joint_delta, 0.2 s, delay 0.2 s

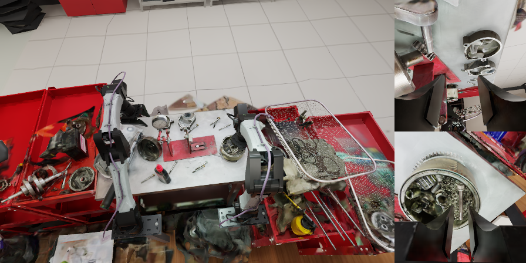R joints -4 93 66 -55 13 51, 292 -259 83, 13 -23 -96, -82 -57 2, 21. L joints 4 143 143 -88 14 -74, 477 187 110, 5 -24 -97, 97 -21 10, 50. Camera -130 -44 974, 51 -2 -86, -9 -100 -3

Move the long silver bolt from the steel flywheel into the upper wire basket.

R498515472540499498501 L500500500500500500501
